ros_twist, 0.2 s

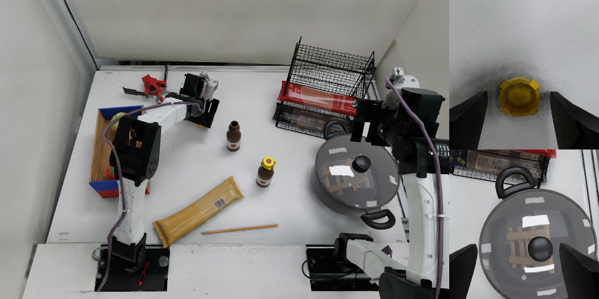R 268 -327 309, 78 -10 -61, -10 -99 2, 79. L 492 123 25, 52 -24 -82, -41 -91 1, 62. Camera -155 46 951, 49 -1 -87, 0 -100 1

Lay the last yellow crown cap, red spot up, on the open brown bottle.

right_twist: {linear: {x: 0.000, y: 0.000, z: 0.000}, angular: {x: 0.00, y: 0.00, z: 0.00}}
right_gripper: {position: 0.080}
left_twist: {linear: {x: 0.002, y: 0.002, z: 0.001}, angular: {x: -0.02, y: -0.01, z: -0.01}}
left_gripper: {position: 0.057}
